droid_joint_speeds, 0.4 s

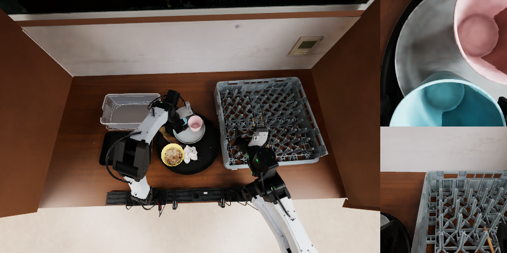R joints 17 27 28 -16 17 5, 262 -220 249, 97 0 -26, 0 -100 0, 91. L joints -19 111 82 -48 12 42, 376 72 79, 13 -29 -95, -90 -43 1, 95. Camera 35 25 895, 36 0 -93, -4 -100 -1

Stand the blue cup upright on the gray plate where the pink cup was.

[0.00, 0.00, 0.00, 0.00, 0.00, 0.00, 0.03, 0.00, -0.01, 0.17, -0.18, 0.00, -0.01, 0.00]
